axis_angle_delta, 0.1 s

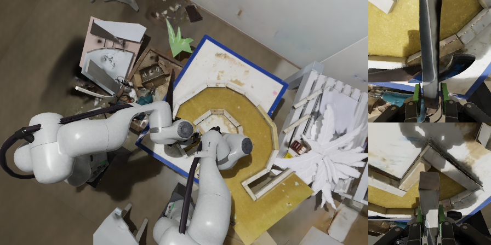R 442 -191 196, -13 39 -91, -95 -31 0, 22. L 386 -16 204, -6 17 -98, -95 -32 1, 33. Camera 377 -93 1359, 7 4 -100, 53 -85 0

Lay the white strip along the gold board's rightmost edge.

right position: 0.4 -1.7 0.1; rotation: 0.06 -1.00 0.04 0.1; gripper: 0.0
left position: -0.4 0.8 1.3; rotation: 0.52 -0.81 0.26 0.1; gripper: 6.2
